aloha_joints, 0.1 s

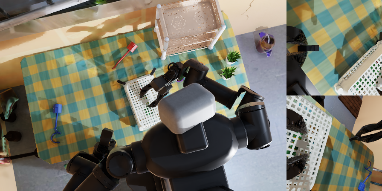R joints -15 -21 49 -91 19 8 71, 244 79 81, -31 65 -69, 90 43 0, 50. L joints 77 57 10 -135 32 28 9, 105 291 68, 35 -22 -91, -55 -84 -1, 14. Camera 19 146 1798, 15 -4 -99, -24 -97 0
[1.338, 0.988, 0.179, -2.356, 0.563, 0.481, 0.159, 0.15, -0.269, -0.359, 0.857, -1.592, 0.331, 0.140, 1.234, 0.54]

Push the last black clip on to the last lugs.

[1.034, 0.954, -0.066, -2.534, 0.665, 0.904, 0.352, 0.00, -0.274, -0.360, 0.860, -1.586, 0.343, 0.150, 1.229, 0.54]
